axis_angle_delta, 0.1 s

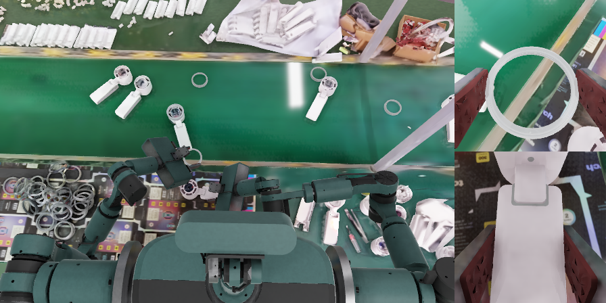R 289 65 31, 10 56 -82, 99 -17 1, 36. L 388 133 93, 41 -57 -71, -83 -56 -2, 55. Camera -13 7 1197, 36 1 -93, 3 -100 0

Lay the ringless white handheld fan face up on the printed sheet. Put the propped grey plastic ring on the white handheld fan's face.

right position: 0.0 0.0 -0.6; rotation: -0.06 -0.50 -0.86 0.5; gripper: 2.0
left position: -1.4 0.1 -0.1; rotation: -0.41 0.46 -0.79 1.1; gripper: 4.4
